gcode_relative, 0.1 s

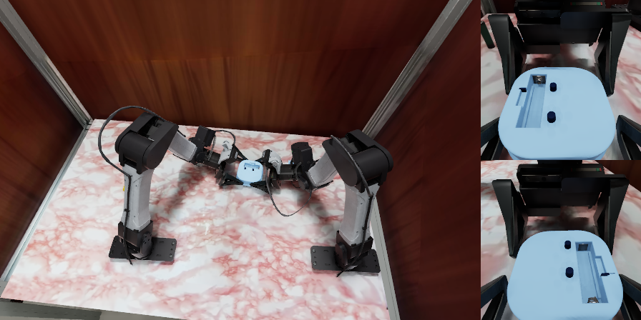R 282 -36 33, 13 92 -36, 99 -15 -3, 97. L 290 15 31, -15 -93 -34, -99 15 3, 97. Camera -190 -4 849, 54 3 -84, 5 -100 0

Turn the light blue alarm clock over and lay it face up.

T1 G91 G1 X0.0 Y0.0 Z0.0 A0.0 B0.0 C0.0 S97.8
T2 G91 G1 X0.0 Y0.0 Z0.0 A0.0 B0.0 C0.0 S90.8
